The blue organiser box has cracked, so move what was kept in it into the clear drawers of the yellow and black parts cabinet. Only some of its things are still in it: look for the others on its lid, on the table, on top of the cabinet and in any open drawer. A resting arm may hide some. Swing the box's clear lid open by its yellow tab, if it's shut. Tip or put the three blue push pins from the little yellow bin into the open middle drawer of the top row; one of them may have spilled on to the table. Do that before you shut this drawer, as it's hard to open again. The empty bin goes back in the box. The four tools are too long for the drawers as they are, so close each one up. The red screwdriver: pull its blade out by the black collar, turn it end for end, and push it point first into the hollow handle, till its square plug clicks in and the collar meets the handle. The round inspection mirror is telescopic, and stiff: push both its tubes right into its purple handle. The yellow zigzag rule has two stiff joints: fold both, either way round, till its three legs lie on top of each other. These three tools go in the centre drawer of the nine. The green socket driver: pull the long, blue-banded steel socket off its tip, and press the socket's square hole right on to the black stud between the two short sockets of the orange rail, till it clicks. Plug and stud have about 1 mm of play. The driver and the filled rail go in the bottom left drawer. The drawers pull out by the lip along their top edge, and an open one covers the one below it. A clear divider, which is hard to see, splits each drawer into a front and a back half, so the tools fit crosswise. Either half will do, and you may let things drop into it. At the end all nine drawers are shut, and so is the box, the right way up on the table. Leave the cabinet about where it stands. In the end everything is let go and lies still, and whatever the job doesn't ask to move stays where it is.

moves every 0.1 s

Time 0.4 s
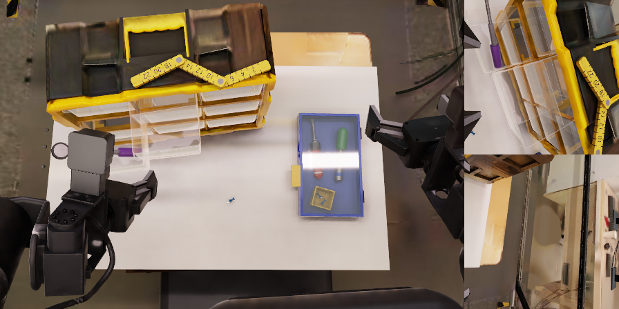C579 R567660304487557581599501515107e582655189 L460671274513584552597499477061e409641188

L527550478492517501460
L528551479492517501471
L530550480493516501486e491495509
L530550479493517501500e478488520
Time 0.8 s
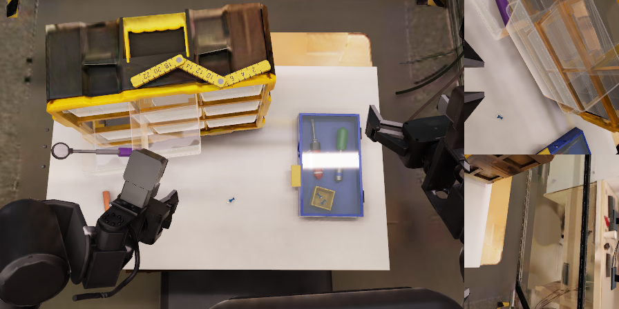C579 R567660304487557581599501515107e582655189 L471691267522589540590498456027e410642190

L529551480492519503500
L529551484493520503500
L531549494494522505500e505512550
L531548498494523507500
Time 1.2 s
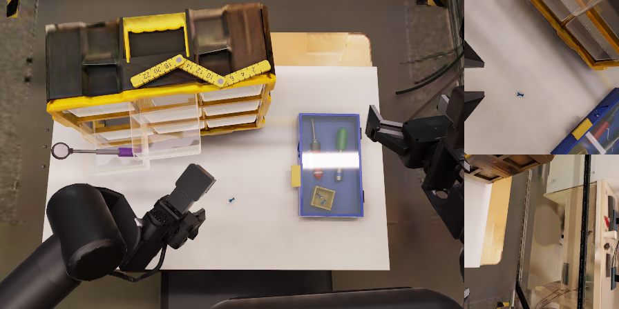C579 R567660304487557581599501515107e582655189 L482712262526594524573497432026e409643205

L533544508496524508500
L533542511497525508500
L527534512498521507500e525504560
L521527510499517507500
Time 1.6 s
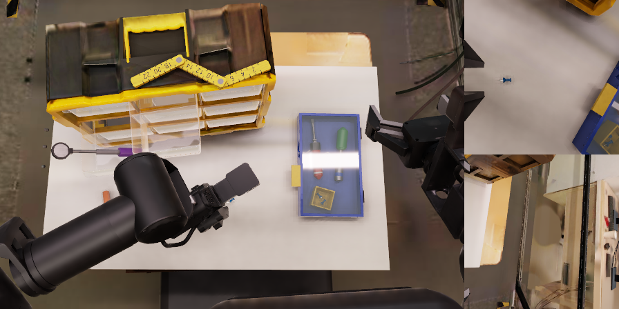C579 R567660304487557581599501515107e582655189 L494728265522597512550499413026e418648227

L513518508499511505500
L509511505499507503500
L503505503500503502500
L502501501
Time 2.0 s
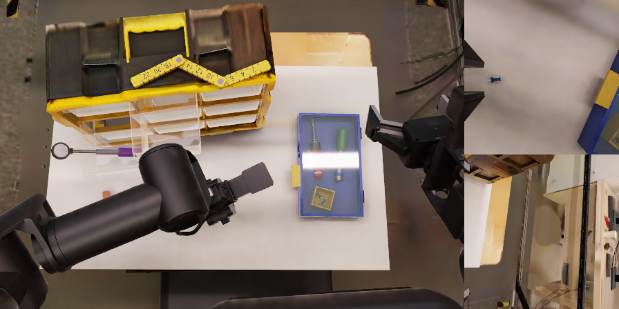C579 R567660304487557581599501515107e582655189 L497732267519598509542500409026e422648235

Le499497505
Le498497505
L498500501
hold
